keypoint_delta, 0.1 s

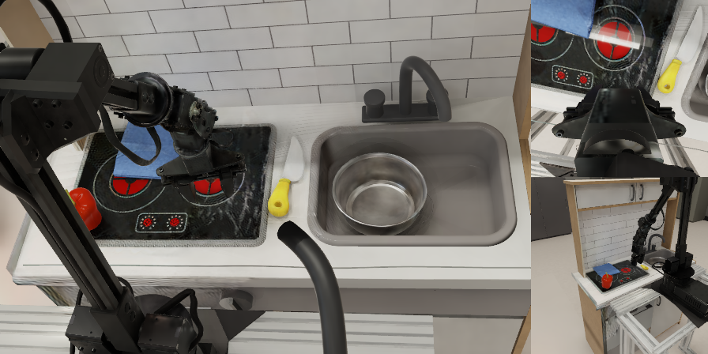R -175 631 448, -4 99 10, 99 3 11, 37. Camera 754, -14 80 58, 99 17 0

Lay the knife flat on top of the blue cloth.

R527504517508501496500500484
